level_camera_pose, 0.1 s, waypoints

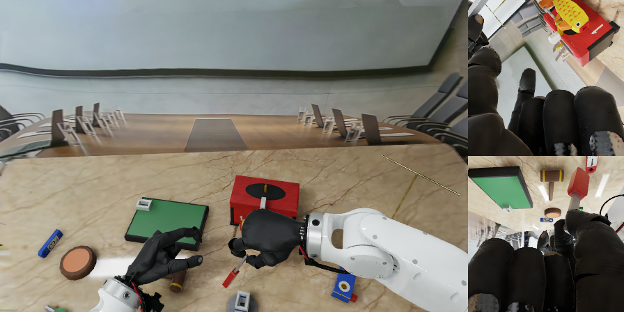R 6 603 304, -57 71 -41, 72 20 -66, 2, tips 17 -139 180, 15 -151 180, -3 -130 114, 11 -124 105, 25 -126 96. L -82 612 333, 100 0 5, -5 0 100, 32, tips -20 135 203, -16 167 190, -25 138 99, -4 131 97, 12 130 94. Camera 810, -1 71 70, 100 2 0
R502651326443571459572520434002t500500500i500500500m500500500r500500500l500500500 L479653333600500505495500600032t500500500i500500500m500500500r500500500l500500500

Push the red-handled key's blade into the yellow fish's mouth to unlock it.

R503647330414542472538516409000t499499500 L479653333600501505495500600032t499499500i500501500
